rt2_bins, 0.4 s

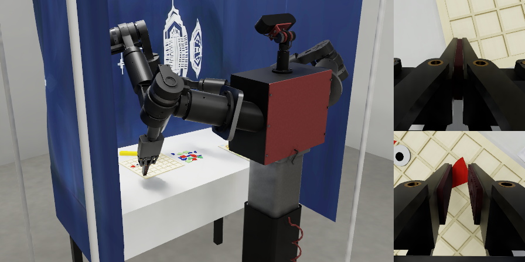R 632 77 34, 24 33 -91, 65 -75 -10, 16. L 489 194 23, 45 -10 -89, -22 -97 -1, 0. Camera -997 1147 850, 72 -60 -34, -64 -77 0

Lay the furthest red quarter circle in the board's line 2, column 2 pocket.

0 129 144 128 129 112 158 217 128 128 128 128 128 128 255
